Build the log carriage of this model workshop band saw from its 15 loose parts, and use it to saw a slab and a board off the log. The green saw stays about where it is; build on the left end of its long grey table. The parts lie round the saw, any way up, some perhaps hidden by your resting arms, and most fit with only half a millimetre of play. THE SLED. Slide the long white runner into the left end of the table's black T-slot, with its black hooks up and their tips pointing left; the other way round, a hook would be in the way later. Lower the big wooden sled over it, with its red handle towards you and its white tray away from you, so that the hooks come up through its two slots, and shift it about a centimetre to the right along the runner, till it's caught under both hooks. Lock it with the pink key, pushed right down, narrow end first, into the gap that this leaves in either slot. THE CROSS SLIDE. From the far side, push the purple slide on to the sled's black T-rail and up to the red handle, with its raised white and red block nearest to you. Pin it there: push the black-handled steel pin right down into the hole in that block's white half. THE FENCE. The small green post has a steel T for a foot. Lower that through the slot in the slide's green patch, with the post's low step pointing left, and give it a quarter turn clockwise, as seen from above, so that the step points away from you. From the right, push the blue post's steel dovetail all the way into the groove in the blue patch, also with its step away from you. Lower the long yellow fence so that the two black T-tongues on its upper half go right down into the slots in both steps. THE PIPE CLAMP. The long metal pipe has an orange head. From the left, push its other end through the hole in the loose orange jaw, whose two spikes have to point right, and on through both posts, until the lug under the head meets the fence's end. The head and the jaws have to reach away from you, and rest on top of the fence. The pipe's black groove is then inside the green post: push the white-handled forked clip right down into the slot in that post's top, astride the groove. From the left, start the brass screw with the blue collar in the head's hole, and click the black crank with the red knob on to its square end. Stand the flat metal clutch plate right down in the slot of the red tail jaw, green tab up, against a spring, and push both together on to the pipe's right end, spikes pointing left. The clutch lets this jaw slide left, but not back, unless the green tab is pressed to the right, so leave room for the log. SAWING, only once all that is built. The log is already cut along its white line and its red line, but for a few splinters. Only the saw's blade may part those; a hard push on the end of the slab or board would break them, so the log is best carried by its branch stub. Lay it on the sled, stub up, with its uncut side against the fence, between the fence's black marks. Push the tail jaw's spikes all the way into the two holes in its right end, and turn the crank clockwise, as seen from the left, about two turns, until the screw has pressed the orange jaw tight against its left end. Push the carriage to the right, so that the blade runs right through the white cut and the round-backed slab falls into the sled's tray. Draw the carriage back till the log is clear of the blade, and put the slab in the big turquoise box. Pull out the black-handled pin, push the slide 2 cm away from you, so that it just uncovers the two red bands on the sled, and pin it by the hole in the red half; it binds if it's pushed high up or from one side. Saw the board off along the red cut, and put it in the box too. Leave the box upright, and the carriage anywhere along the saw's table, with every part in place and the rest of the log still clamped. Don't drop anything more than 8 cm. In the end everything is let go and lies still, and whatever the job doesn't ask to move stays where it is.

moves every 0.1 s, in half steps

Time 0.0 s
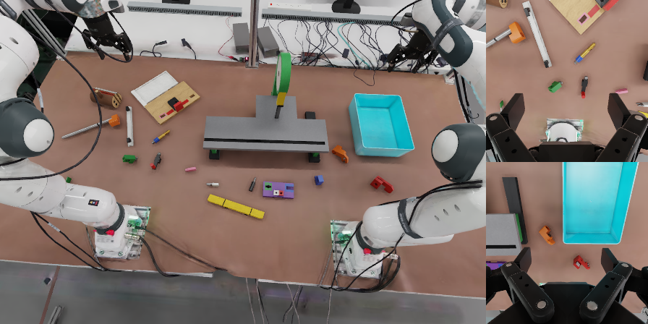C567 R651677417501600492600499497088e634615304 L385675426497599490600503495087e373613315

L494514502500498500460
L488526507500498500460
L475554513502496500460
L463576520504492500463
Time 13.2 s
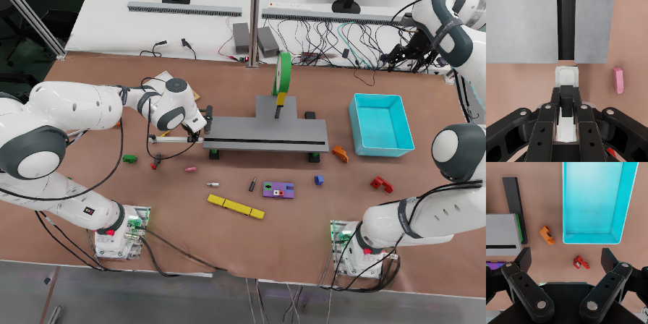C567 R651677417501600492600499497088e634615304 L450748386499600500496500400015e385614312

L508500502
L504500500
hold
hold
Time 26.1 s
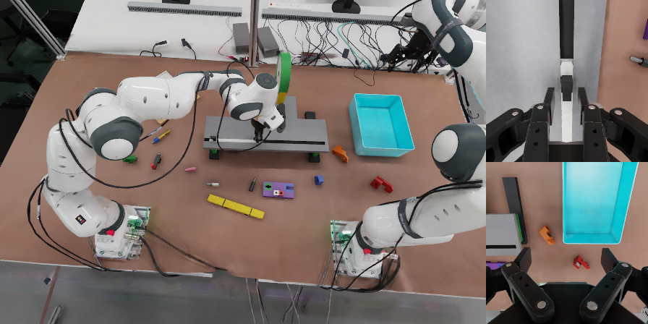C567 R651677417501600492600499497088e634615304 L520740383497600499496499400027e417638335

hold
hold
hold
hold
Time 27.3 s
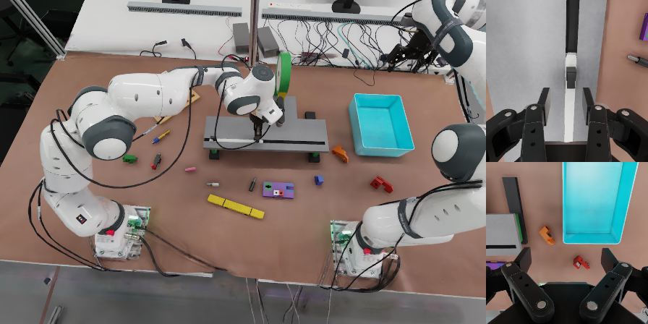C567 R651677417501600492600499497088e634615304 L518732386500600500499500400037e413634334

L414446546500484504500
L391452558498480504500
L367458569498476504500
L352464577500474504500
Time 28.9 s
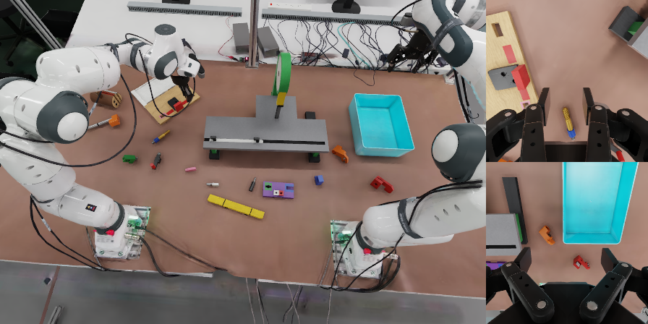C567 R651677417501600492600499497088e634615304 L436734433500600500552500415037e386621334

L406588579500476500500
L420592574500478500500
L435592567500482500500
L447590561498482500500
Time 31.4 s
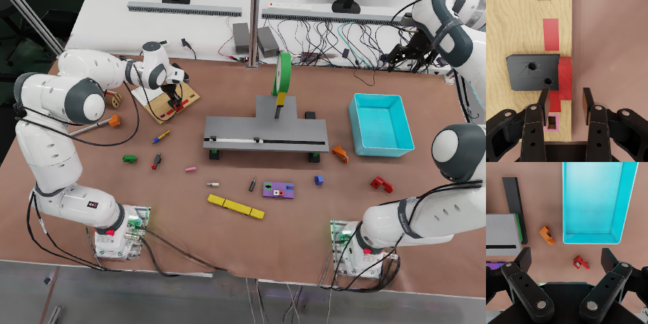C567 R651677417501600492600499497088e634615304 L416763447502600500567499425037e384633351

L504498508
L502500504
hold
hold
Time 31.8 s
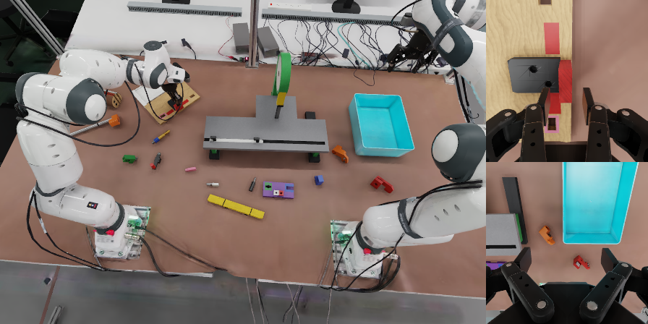C567 R651677417501600492600499497088e634615304 L417763447501600500567499426037e385633351

L496502500
L496500500
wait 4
L500504500
L498508502
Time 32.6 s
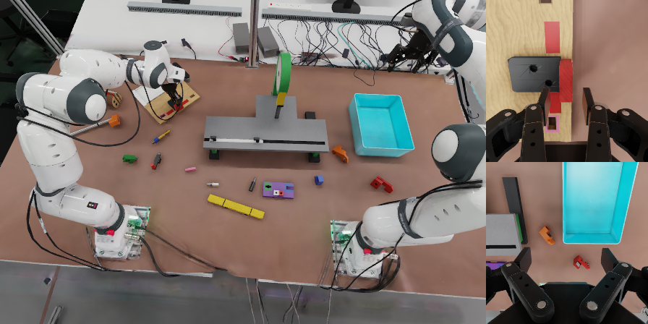C567 R651677417501600492600499497088e634615304 L417763447501600499567499426037e385633351

L498512502
L498514502
L498514502
L500514504
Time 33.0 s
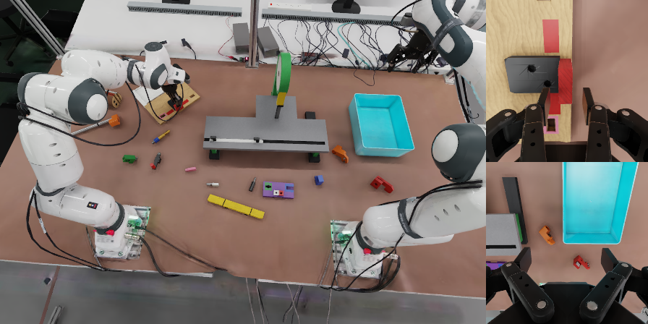C567 R651677417501600492600499497088e634615304 L417765447501600498567498426037e385634352

L500520506
L500526506
L500530508
L500530508
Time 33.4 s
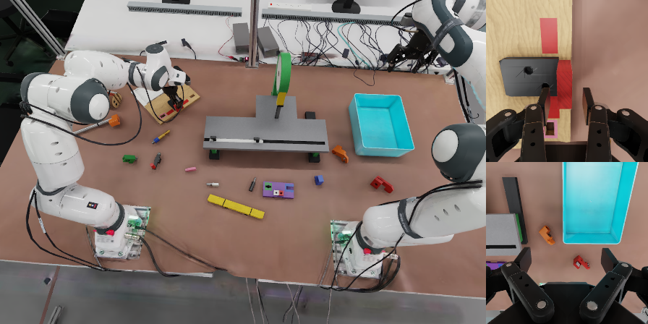C567 R651677417501600492600499497088e634615304 L417768447501600498567498426037e385635353

L500526508
L500522508
L500520508
L500514508
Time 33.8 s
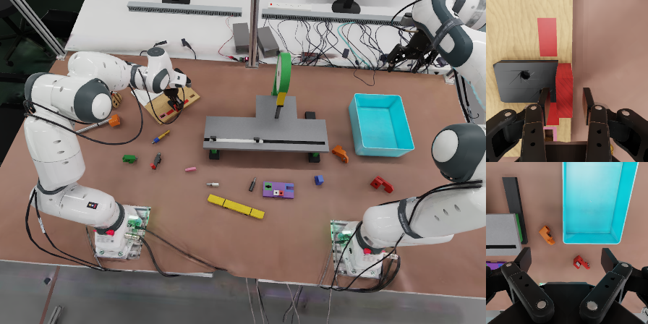C567 R651677417501600492600499497088e634615304 L417772447501600497567498426037e386637355

L500512508
L500510508
L500508508
L500504508
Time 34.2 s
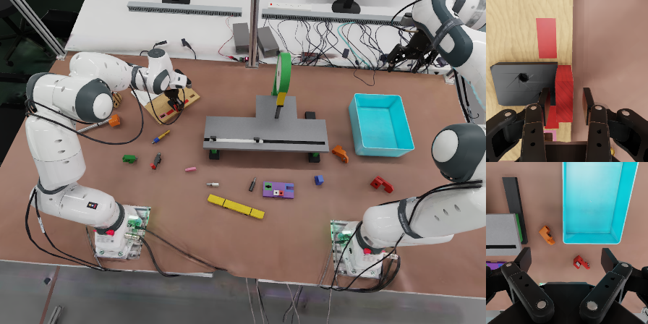C567 R651677417501600492600499497088e634615304 L417773447501600497567498426037e386638355

L500502508
L498502508
L498500506
L498502506
L498502506
L500502506
L500502506
L500502506
L498502506
L498502506
L498502504
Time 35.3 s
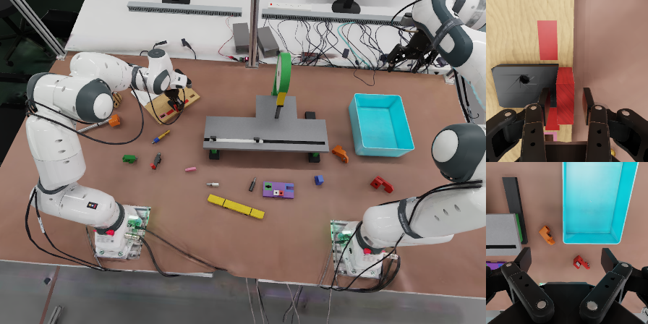C567 R651677417501600492600499497088e634615304 L417773447501600498567498426037e386638356

hold
hold
hold
hold
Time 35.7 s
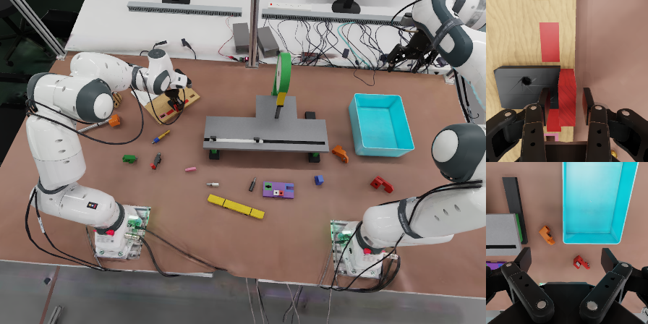C567 R651677417501600492600499497088e634615304 L417773448501600499567499426037e386638356

hold
hold
L498500496
L498500496500500500463
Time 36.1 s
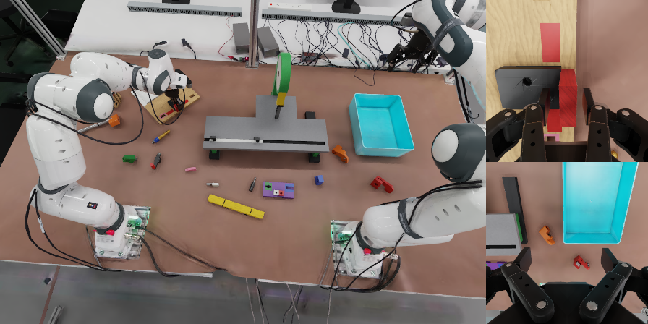C567 R651677417501600492600499497088e634615304 L417773448501600499567499426037e386638356

L498500496500500500463
L498498496500500500464
L498498496500500500480
L498498498500500500483
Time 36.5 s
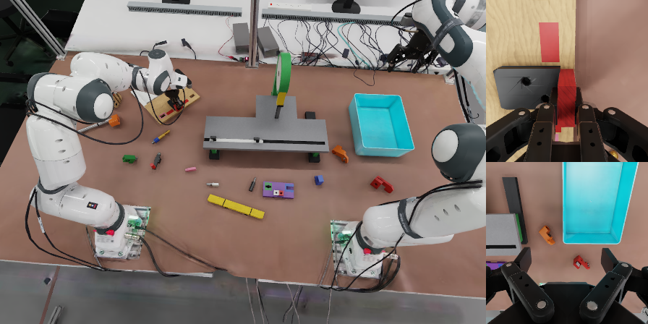C567 R651677417501600492600499497088e634615304 L417774448501600500567499426017e386638356

L498498498500500500483
L498498498500500500483
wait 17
L498482496
L498466496
L504442494
L510416496498504500490
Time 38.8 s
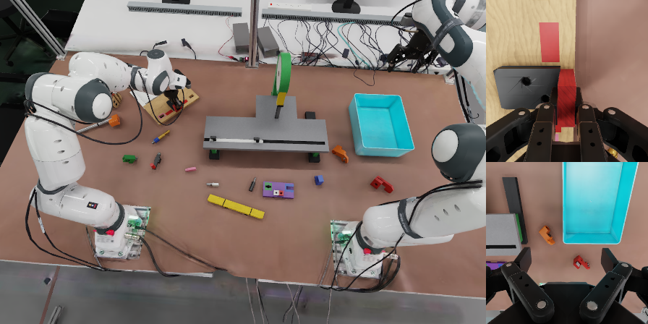C567 R651677417501600492600499497088e634615304 L416772447500600499567499426017e386637354

L525390487500510500490
L541374476500516498490
L560366459502524498490
L573368444502528498490
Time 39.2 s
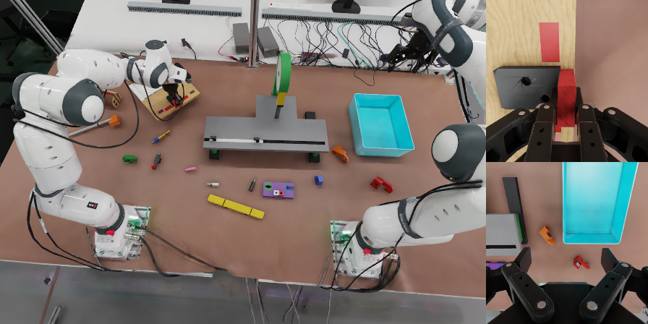C567 R651677417501600492600499497088e634615304 L420758443500600499563499423017e385630347

L581374432502532498490
L584380428502532500490
L586386426502532500490
L588388425502532500490
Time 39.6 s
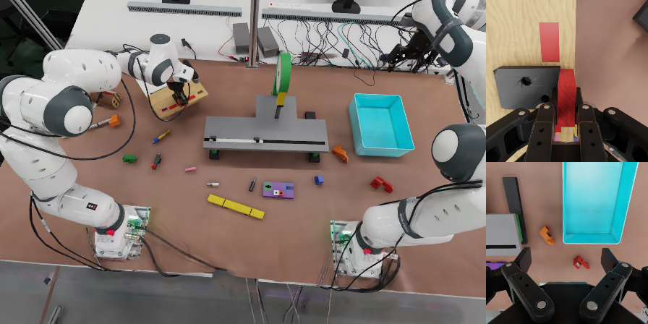C567 R651677417501600492600499497088e634615304 L432744433500600499553499415017e385623337

L590392425502534498490
L592396425502534498490
L594402423502532498490
L598406419502532498490
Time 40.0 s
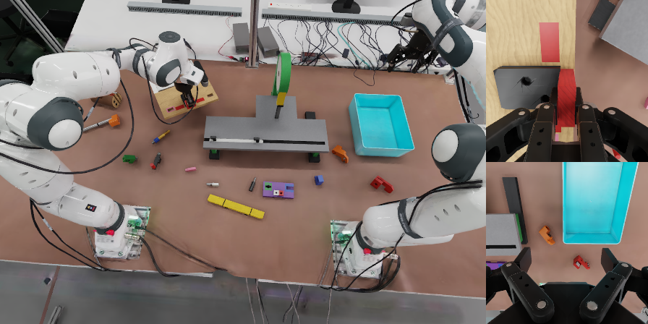C567 R651677417501600492600499497088e634615304 L444732421499600499541500409017e386618327

L602414417500532496490
L606420415500532496490
L610428412500532494490
L614436410500532494490
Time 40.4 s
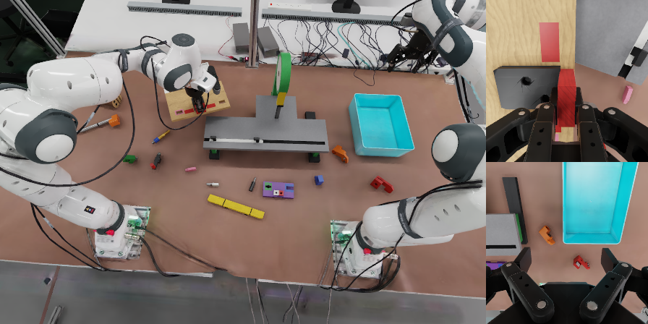C567 R651677417501600492600499497088e634615304 L458724408498600500529501404017e387616321

L616446408500532494490
L617454406500532494490
L617464406498530494490
L616470408498530494490
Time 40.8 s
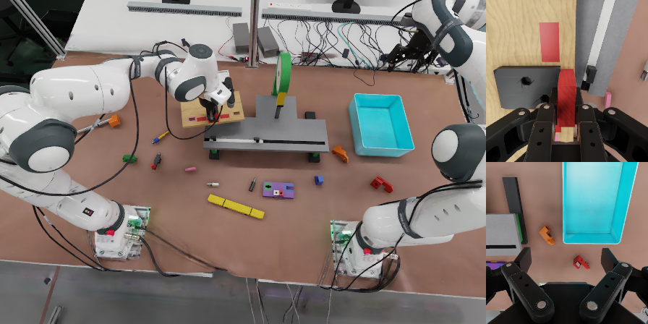C567 R651677417501600492600499497088e634615304 L473722394498600500515501401017e389616317

L608478419498526494490
L602486427498524494490
L591498443498520496490
L584512456500518496490
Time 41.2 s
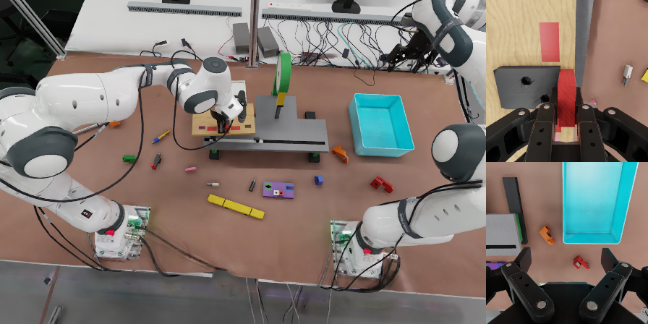C567 R651677417501600492600499497088e634615304 L483723381498600500503500400017e391616315

L573526472500514496490
L565534485500512494490
L554538495500508494490
L546536504500506494490
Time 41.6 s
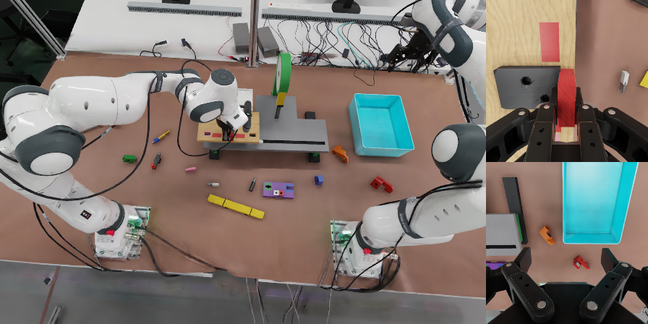C567 R651677417501600492600499497088e634615304 L487730377498600500498500400017e394617318

L540524506500504494490
L540512508500502494490
L538496508502500494490
L538488508502500494490
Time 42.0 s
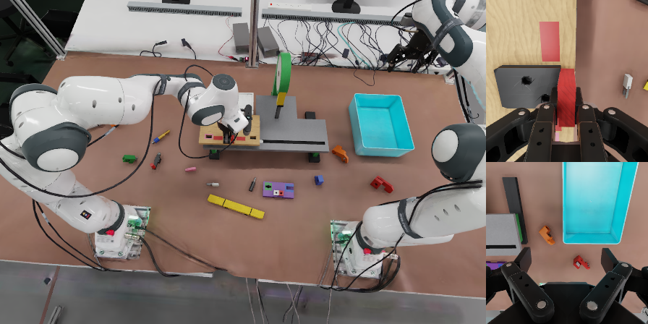C567 R651677417501600492600499497088e634615304 L488735377498600499497499400017e395618320

L536484506
L536484506
L536484506
L536484506
L536484506
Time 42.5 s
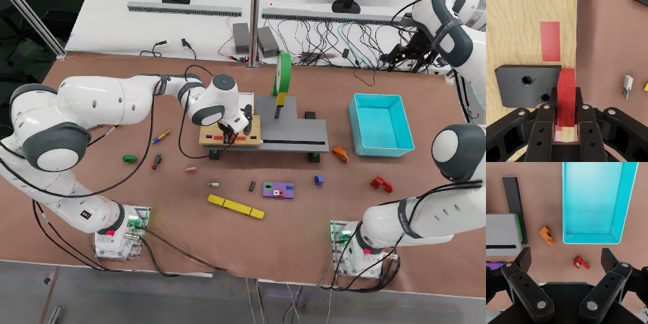C567 R651677417501600492600499497088e634615304 L489735377499600500497500400017e395618320

L534484506
L528486505
L520492505
L512498503
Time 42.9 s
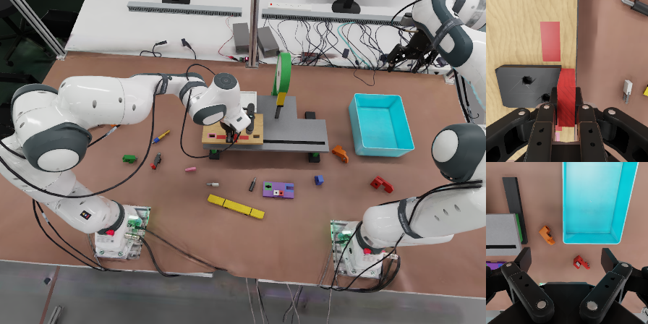C567 R651677417501600492600499497088e634615304 L491733377500600501497501400017e396619320

L510498503
L510498503
L510498503
L510496503
L508496504
L508496504
L508496504
L508496504
L508496504
L508498504
L506498502
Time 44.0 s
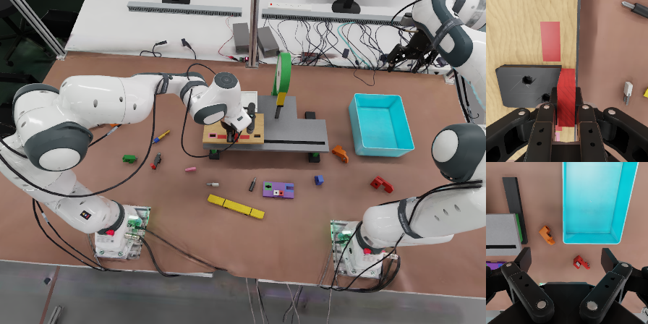C567 R651677417501600492600499497088e634615304 L492733378501600501497501400017e396619321

hold
hold
hold
hold
hold
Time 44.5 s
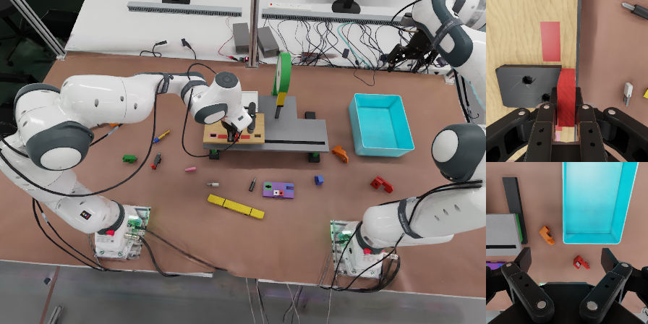C567 R651677417501600492600499497088e634615304 L493733378501600500497500400017e397619321

hold
hold
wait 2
L498504500502500500490
L498508500504500502490
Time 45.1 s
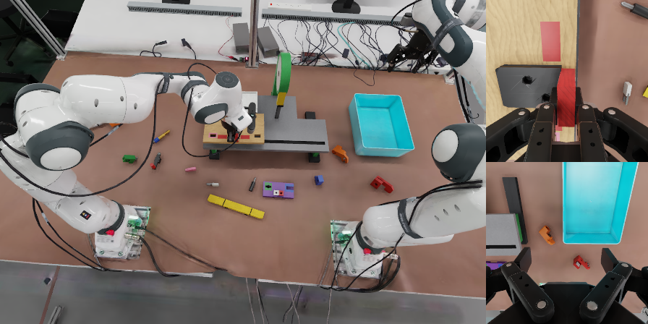C567 R651677417501600492600499497088e634615304 L492733378500600500497500400017e397619321

L498510502506500502490
L498512500506502502490
L498510500
L498508500
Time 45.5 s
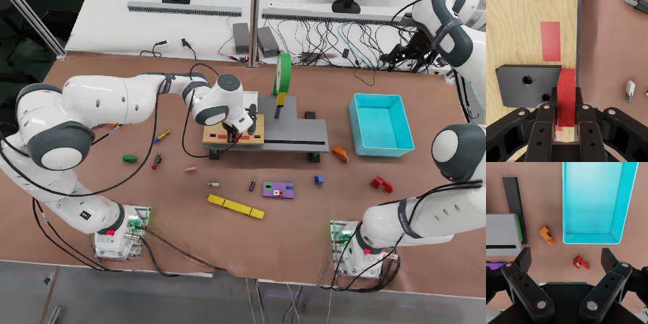C567 R651677417501600492600499497088e634615304 L492734378498600502496502400017e397619321

L498506500
L498504502
L498504500
L498504500
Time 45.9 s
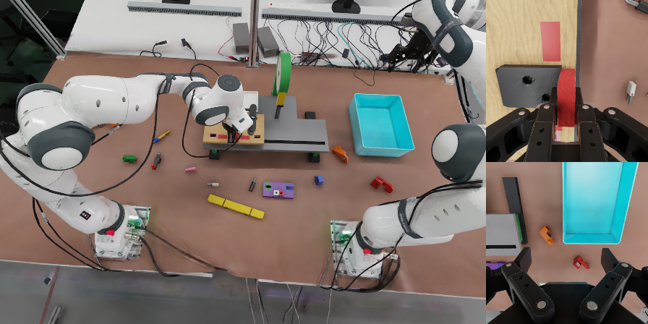C567 R651677417501600492600499497088e634615304 L493734378499600502496502400017e397619321

L496504500
L496504500
L496504498
L496504498
L496504498
L496504500
L496504500
L496502500
hold
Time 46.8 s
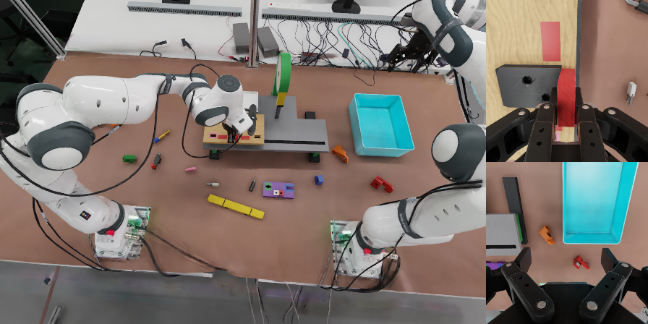C567 R651677417501600492600499497088e634615304 L493734378499600503496503400017e397619321

hold
hold
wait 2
L496500500
L496500500
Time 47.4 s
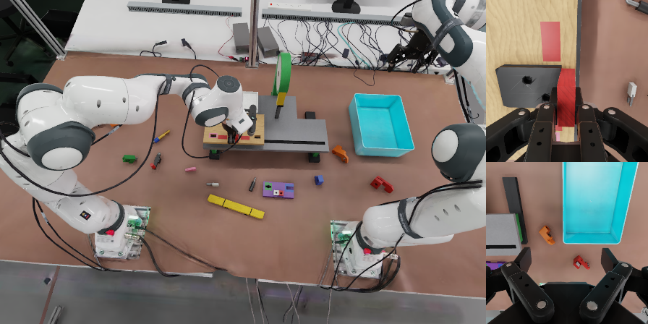C567 R651677417501600492600499497088e634615304 L493735378499600503496503400017e397619321

L496498500
L496496500
L498496500
L498496500
L498496500
L498496500
L498496500
L498496500
L498496500
L498496500
L498496498
L498496498
L498496498
L498496500
L498496500
L498502500
L498508498
L498512498
L498516498
L498514498
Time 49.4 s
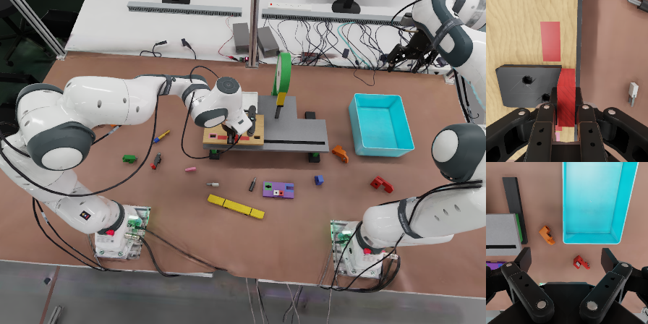C567 R651677417501600492600499497088e634615304 L492736378499600503496503400017e397619321

L500512500
L502508500
L502506500
L502506500
L502506500
L502506500
L502506500
L502506500
L502506500
L502506500
L502506500
L502504500
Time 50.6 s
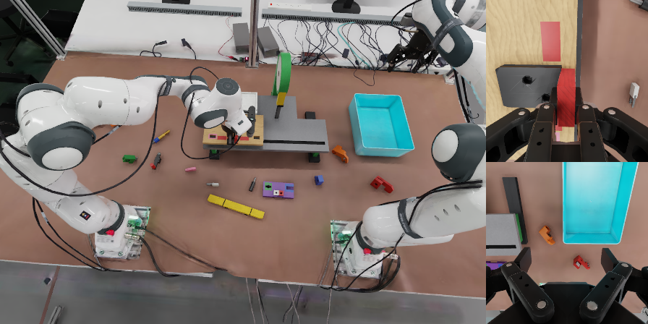C567 R651677417501600492600499497088e634615304 L492737378499600504496504400017e397620321

L502504500
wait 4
L502502500
L502506500
L502512500
L502518498
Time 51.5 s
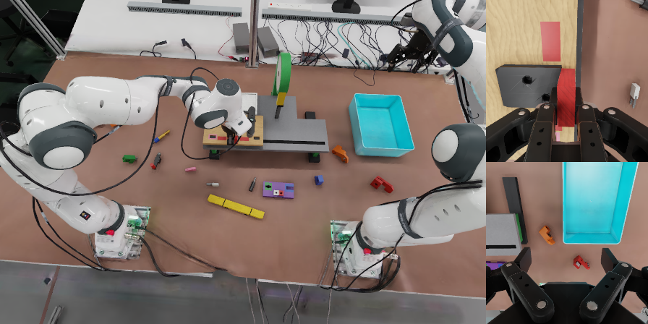C567 R651677417501600492600499497088e634615304 L492738378499600503496503400017e398620322

L502516498
L502516498
L502516498
L502514498
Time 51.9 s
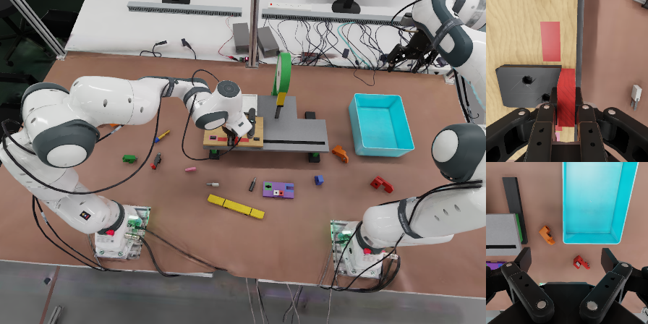C567 R651677417501600492600499497088e634615304 L492740378499600503496503400017e398621323

L500512498
L500508498
L500506498
L500506498
L500506498
L500504498
L500504498
L500504498
L500504498
L500504498
L500504498
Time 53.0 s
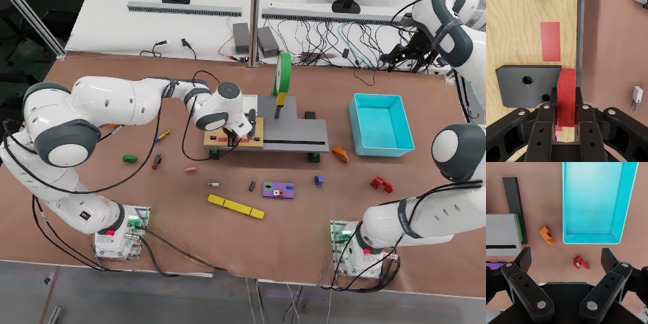C567 R651677417501600492600499497088e634615304 L492741378499600503496503400017e399621324

L498504498
L498504498
L498504498
L504504498
L510504498
L510504498
L516504497
L522504497
L522504499
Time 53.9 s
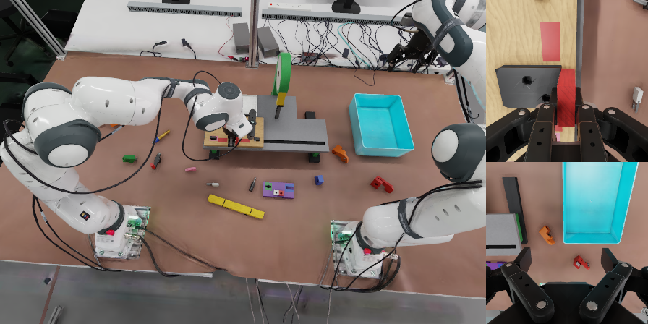C567 R651677417501600492600499497088e634615304 L493741378499600504496504400017e399621324

L526504499
L532504498
L530504499
L528504499
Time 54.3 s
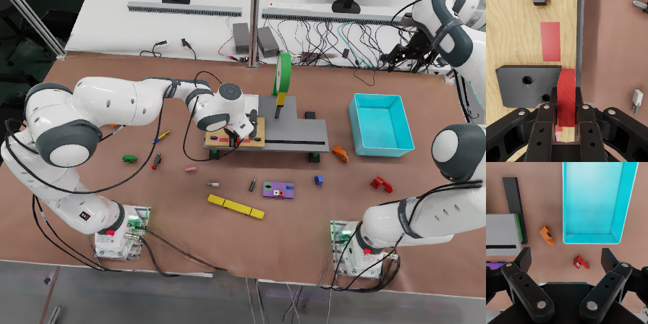C567 R651677417501600492600499497088e634615304 L494741378499600504496504400017e400621324

L522504499
L520504499
L518504499
L518504499
L518504499
L518504499
L516504499
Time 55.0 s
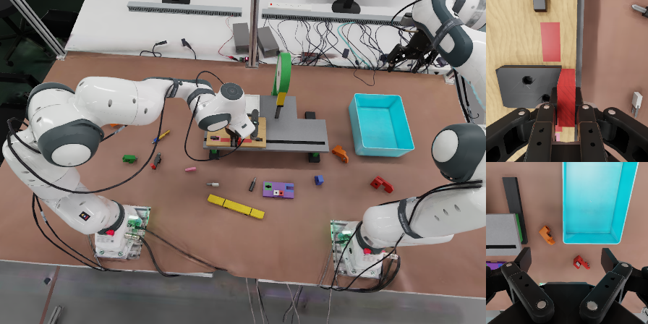C567 R651677417501600492600499497088e634615304 L496741378500600504496504400017e400622324

L510504500
L506504500
hold
hold
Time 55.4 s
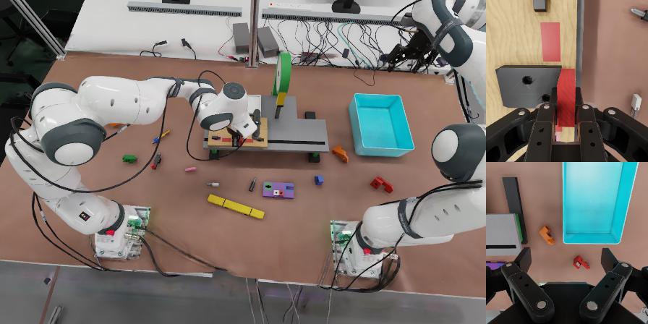C567 R651677417501600492600499497088e634615304 L497741378500600504496504400017e401622325

L498504498
L498504498
L498504498
L498504498
L498504498
L498504498
L498504498
L498504498
L498502498500500500514
L500502498500500500512
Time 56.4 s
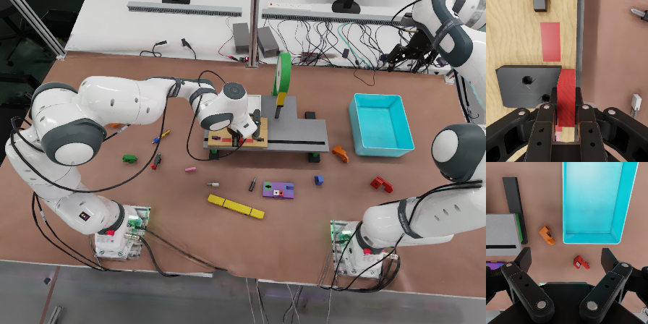C567 R651677417501600492600499497088e634615304 L497741378499600503496503400020e401623325

L500502498500500500512
L500500500500500500505
L498484504
L496476504
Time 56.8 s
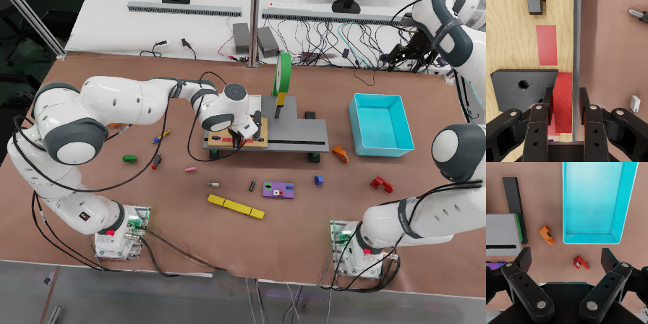C567 R651677417501600492600499497088e634615304 L498742377499600503495503400029e402623326

L494462502
L492448502
L490440500
L488436501
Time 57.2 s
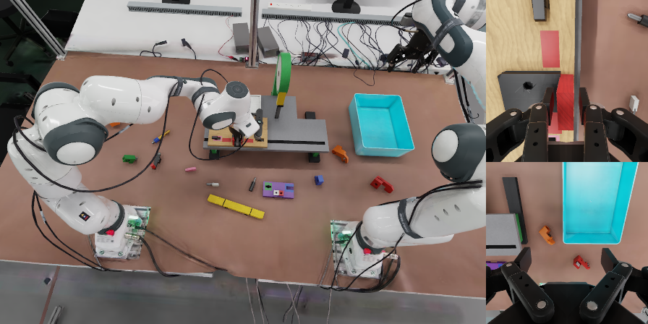C567 R651677417501600492600499497088e634615304 L499740378499600503495503400029e402623326

L484440499
L480442497
L478452495
L476458493
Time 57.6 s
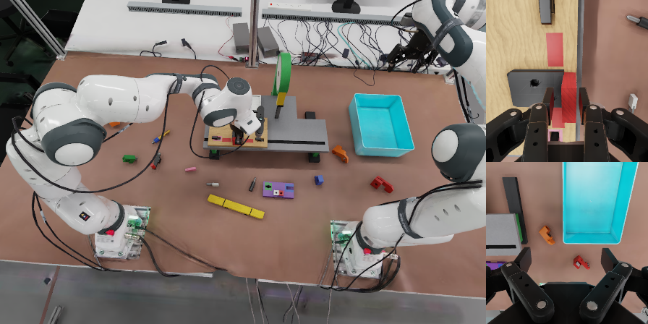C567 R651677417501600492600499497088e634615304 L500736379499600504495504400029e402623325

L476464491
L476468491
L476468491
L476468493
L476468493
L476468493
L476468493
L476468493
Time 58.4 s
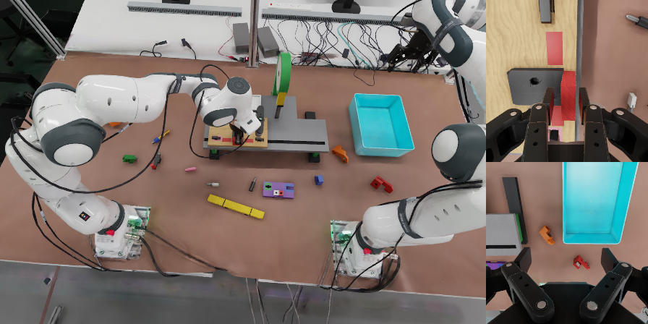C567 R651677417501600492600499497088e634615304 L499735378499600503496503400029e401622325

L478470493
L482476495
L484484495
L490494495
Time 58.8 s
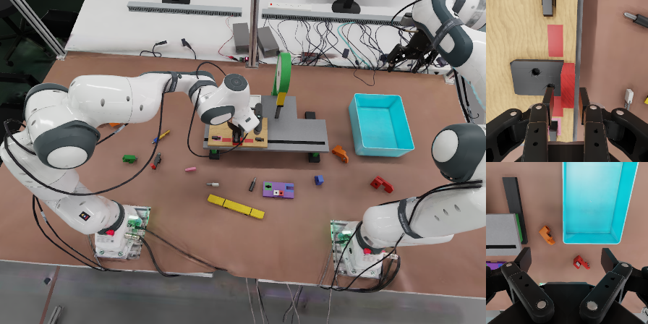C567 R651677417501600492600499497088e634615304 L498732378499600503497503400029e399621323

L492498496
L494500496
L496498498
L496498498
L496498498
L496498498
L496498498
L496496498
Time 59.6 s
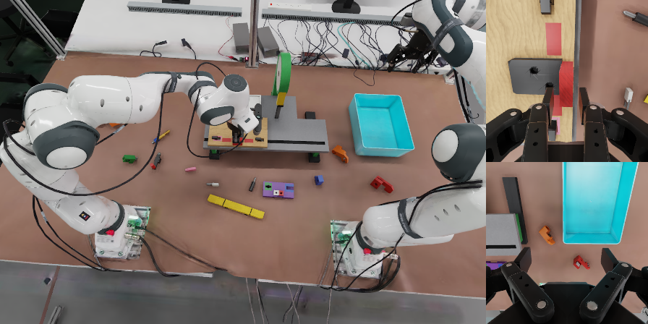C567 R651677417501600492600499497088e634615304 L497732378499600503497503400029e399621322

L496496498
L498496500
hold
hold
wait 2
